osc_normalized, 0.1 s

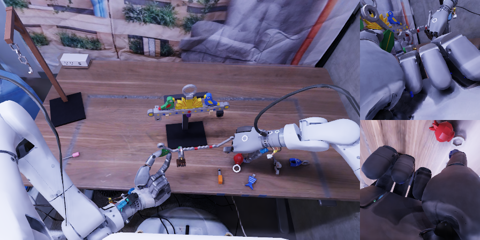R 439 -180 103, 23 -7 -97, -44 -90 -5, 54, tips -56 -132 242, -51 -196 241, -19 -135 143, 4 -133 146, 21 -137 140. L 365 81 222, 58 -46 67, 15 -75 -65, 22, tips -78 151 215, -80 184 217, -35 141 113, -14 141 110, 7 145 107. Camera 30 10 881, 58 4 -81, 6 -100 0

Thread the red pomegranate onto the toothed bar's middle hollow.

[0.011, -0.007, -0.035, -0.105, -0.029, 0.045, -0.19, 0.000, 0.000, 0.000, 0.000, 0.000, 0.000, 0.000, 0.000, 0.000, 0.000, 0.000, 0.000, 0.000, 0.000, 0.000, 0.000, 0.000, 0.000, 0.000, 0.000, 0.000, 1.00, 0.000, 0.000, 0.000, 0.000, 0.000, 0.000, 0.000, 0.000, 0.000, 0.000, 0.000, 0.000, 0.000, 0.000, 0.000]
